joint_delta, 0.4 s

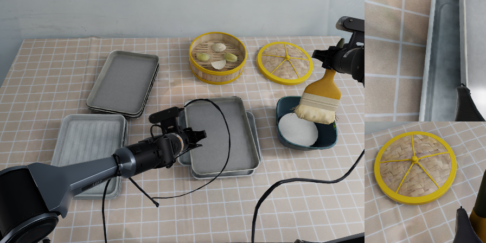R joints -12 95 -84 -8 36 12, 465 -423 242, 69 -25 -68, -33 -94 0, 29. L joints -51 103 -64 38 24 -94, 319 -22 79, 53 -30 -80, 8 -92 39, 24. Camera -3 -2 727, 50 -1 -86, -2 -100 0

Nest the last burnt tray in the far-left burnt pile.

R500500500500500500471 L501506496497504503501
